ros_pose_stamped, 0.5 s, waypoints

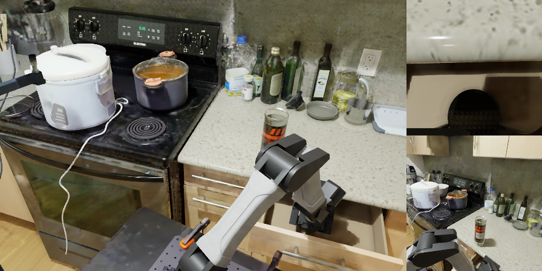R 460 -159 333, 67 12 -73, 16 -99 -2, 71. Camera -316 -201 1189, 71 40 -58, 49 -87 0
pose: {position: {x: 0.4604, y: -0.1592, z: 0.3332}, orientation: {x: -0.928, y: -0.072, z: -0.363, w: 0.037}}
gripper: {position: 0.0713}

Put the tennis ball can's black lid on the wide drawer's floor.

pose: {position: {x: 0.4603, y: -0.1598, z: 0.3350}, orientation: {x: -0.928, y: -0.072, z: -0.363, w: 0.037}}
gripper: {position: 0.0740}
